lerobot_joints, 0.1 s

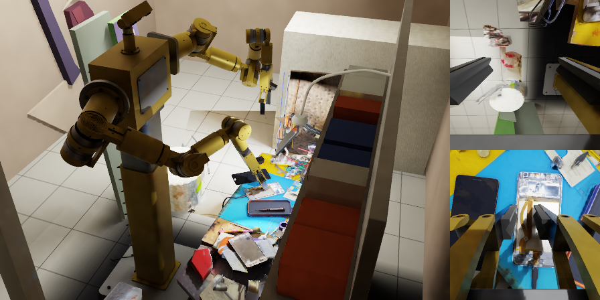R joints -35 100 43 -53 25 76 16, 473 79 24, 32 30 -90, 68 -73 0, 26. L joints 33 50 -64 -114 -76 136 -70, 359 487 148, 3 0 -100, 2 -100 0, 91. Camera 860 -1475 1290, -28 78 -56, 94 34 0
{"right_j1.pos": -34.6, "right_j2.pos": 100.2, "right_j3.pos": 42.9, "right_j4.pos": -52.7, "right_j5.pos": 25.2, "right_j6.pos": 75.9, "right_j7.pos": 16.1, "right_grip.pos": 29, "left_j1.pos": 32.8, "left_j2.pos": 49.5, "left_j3.pos": -63.6, "left_j4.pos": -114.2, "left_j5.pos": -76.4, "left_j6.pos": 136.0, "left_j7.pos": -69.8, "left_grip.pos": 100}

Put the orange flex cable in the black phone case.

{"right_j1.pos": -34.5, "right_j2.pos": 100.4, "right_j3.pos": 42.8, "right_j4.pos": -52.5, "right_j5.pos": 24.8, "right_j6.pos": 75.8, "right_j7.pos": 16.4, "right_grip.pos": 31, "left_j1.pos": 32.8, "left_j2.pos": 49.5, "left_j3.pos": -63.6, "left_j4.pos": -114.2, "left_j5.pos": -76.4, "left_j6.pos": 136.0, "left_j7.pos": -69.8, "left_grip.pos": 100}
